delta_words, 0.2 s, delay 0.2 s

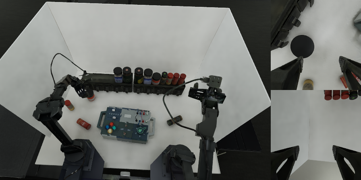R 346 635 429, 27 40 88, -96 4 27, 66. L -348 926 572, 27 95 15, 50 -1 -87, 66. Camera 1096, 0 84 54, 100 0 0

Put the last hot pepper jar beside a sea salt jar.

R up 1 near 12 tipaway 6 cw 2 open 1 L left 45 down 59 away 20 tipaway 5 ccw 7 tipright 5 open 1
